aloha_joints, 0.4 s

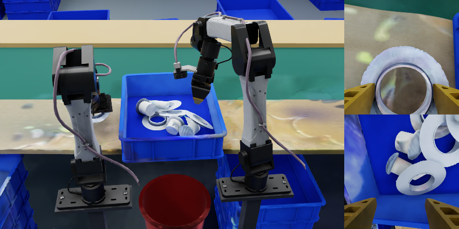R joints 15 107 91 -83 -16 -61, 289 -102 144, -22 24 -95, 94 -21 -27, 58. L joints 3 89 41 -4 2 -3, 371 248 60, 61 1 -79, 7 -100 5, 67. Camera -766 83 857, 80 -8 -59, -9 -100 0
[0.056, 1.558, 0.712, -0.071, 0.034, -0.048, 0.72, 0.267, 1.863, 1.591, -1.456, -0.287, -1.072, 0.62]

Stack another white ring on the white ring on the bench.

[0.053, 1.585, 0.695, -0.048, -0.019, -0.036, 0.69, 0.257, 1.975, 1.610, -1.501, -0.211, -1.299, 0.62]
